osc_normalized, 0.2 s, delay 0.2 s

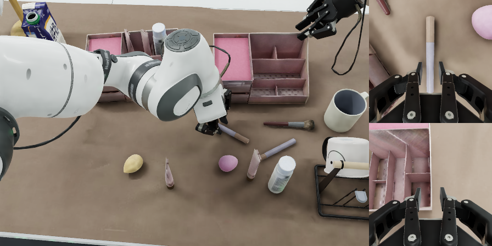R 738 -228 119, -4 63 -78, 100 4 -2, 35. L 480 -21 20, 2 -25 -97, -87 47 -14, 32. Camera -5 -3 863, 50 8 -86, 9 -99 -4

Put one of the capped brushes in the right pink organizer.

[0.003, -0.001, 0.000, -0.001, 0.004, 0.004, 0.19, 0.001, -0.002, 0.001, 0.000, 0.000, 0.000, 0.28]
